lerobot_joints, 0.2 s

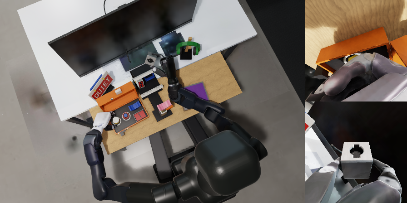R joints -42 -6 33 15 -21 19 -49, 590 -24 257, 82 57 -4, 43 -59 68, 45, tips 17 87 173, 17 147 187, 0 92 117, -19 97 120, -36 104 117. L joints -25 52 -16 9 16 -16 -42, 423 283 55, -19 -47 -86, 93 -37 0, 47, tips -4 87 165, -3 151 177, 10 97 113, 24 100 112, 41 104 109. Camera 177 167 1456, 18 -8 -98, -44 -90 0
{"right_j1.pos": -41.9, "right_j2.pos": -5.6, "right_j3.pos": 33.1, "right_j4.pos": 14.9, "right_j5.pos": -21.2, "right_j6.pos": 18.9, "right_j7.pos": -49.3, "right_grip.pos": 46, "right_thumb_x.pos": 16.6, "right_thumb_y.pos": 86.9, "right_thumb_z.pos": 172.6, "right_index_x.pos": 17.1, "right_index_y.pos": 146.9, "right_index_z.pos": 187.1, "right_middle_x.pos": -0.1, "right_middle_y.pos": 92.5, "right_middle_z.pos": 117.0, "right_ring_x.pos": -18.5, "right_ring_y.pos": 97.4, "right_ring_z.pos": 119.8, "right_little_x.pos": -35.9, "right_little_y.pos": 103.5, "right_little_z.pos": 116.9, "left_j1.pos": -25.1, "left_j2.pos": 52.5, "left_j3.pos": -16.4, "left_j4.pos": 9.1, "left_j5.pos": 15.6, "left_j6.pos": -15.9, "left_j7.pos": -42.1, "left_grip.pos": 49, "left_thumb_x.pos": -4.4, "left_thumb_y.pos": 87.2, "left_thumb_z.pos": 165.3, "left_index_x.pos": -3.4, "left_index_y.pos": 151.1, "left_index_z.pos": 176.7, "left_middle_x.pos": 9.7, "left_middle_y.pos": 97.0, "left_middle_z.pos": 112.7, "left_ring_x.pos": 24.4, "left_ring_y.pos": 100.1, "left_ring_z.pos": 112.2, "left_little_x.pos": 41.2, "left_little_y.pos": 103.8, "left_little_z.pos": 108.7}

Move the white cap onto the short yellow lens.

{"right_j1.pos": -41.9, "right_j2.pos": -5.6, "right_j3.pos": 33.1, "right_j4.pos": 14.9, "right_j5.pos": -21.2, "right_j6.pos": 18.9, "right_j7.pos": -49.3, "right_grip.pos": 0, "right_thumb_x.pos": 16.6, "right_thumb_y.pos": 86.4, "right_thumb_z.pos": 172.7, "right_index_x.pos": 17.0, "right_index_y.pos": 146.5, "right_index_z.pos": 187.1, "right_middle_x.pos": 0.0, "right_middle_y.pos": 92.5, "right_middle_z.pos": 116.9, "right_ring_x.pos": -18.5, "right_ring_y.pos": 97.4, "right_ring_z.pos": 119.8, "right_little_x.pos": -35.9, "right_little_y.pos": 103.5, "right_little_z.pos": 116.9, "left_j1.pos": -25.5, "left_j2.pos": 53.1, "left_j3.pos": -15.6, "left_j4.pos": 7.8, "left_j5.pos": 14.7, "left_j6.pos": -15.3, "left_j7.pos": -43.1, "left_grip.pos": 56, "left_thumb_x.pos": -4.2, "left_thumb_y.pos": 87.9, "left_thumb_z.pos": 165.1, "left_index_x.pos": -3.3, "left_index_y.pos": 150.2, "left_index_z.pos": 176.6, "left_middle_x.pos": 9.6, "left_middle_y.pos": 97.0, "left_middle_z.pos": 112.7, "left_ring_x.pos": 24.4, "left_ring_y.pos": 100.1, "left_ring_z.pos": 112.2, "left_little_x.pos": 41.2, "left_little_y.pos": 103.9, "left_little_z.pos": 108.6}
